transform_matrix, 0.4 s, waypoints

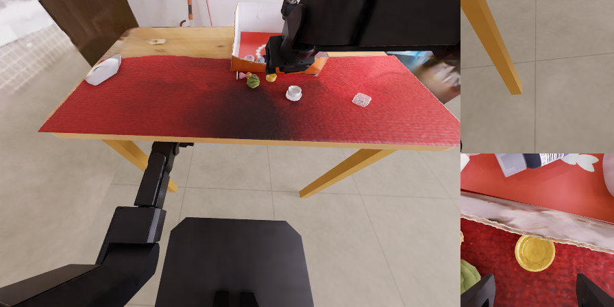R 641 -95 45, 55 10 -83, 17 -99 0, 53. L 618 257 -210, 87 6 -50, -2 -99 -15, 99. Base. Camera 219 23 286, 50 2 -86, 4 -100 0
right matrix: 0.816 0.170 0.553 0.641 0.140 -0.985 0.095 -0.095 0.561 0.000 -0.828 0.045; gripper: 0.053
left matrix: 0.500 -0.017 0.866 0.618 -0.136 -0.989 0.060 0.257 0.855 -0.147 -0.496 -0.210; gripper: 0.099
base: 0.000 0.000 0.000

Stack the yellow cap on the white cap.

right matrix: 0.814 0.187 0.549 0.640 0.153 -0.982 0.109 -0.088 0.560 -0.005 -0.829 0.036; gripper: 0.052
